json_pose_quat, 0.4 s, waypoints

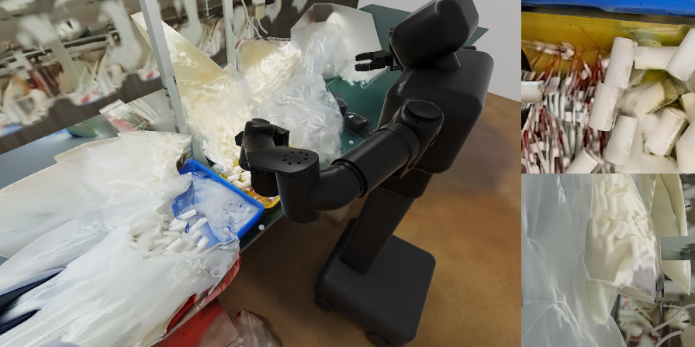R 370 -449 219, 90 34 -27, 35 -94 0, 94. L 331 285 52, 0 0 -100, 3 -100 0, 29. Camera -10 805 765, 41 -56 -72, -81 -59 0
{"right": {"position": [0.370, -0.449, 0.219], "rotation": [0.110, -0.784, -0.141, -0.595], "gripper": 0.094}, "left": {"position": [0.331, 0.285, 0.052], "rotation": [0.000, -1.000, -0.015, -0.002], "gripper": 0.029}}

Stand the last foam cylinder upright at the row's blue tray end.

{"left": {"position": [0.326, 0.285, 0.025], "rotation": [0.003, -1.000, -0.026, 0.001], "gripper": 0.008}}
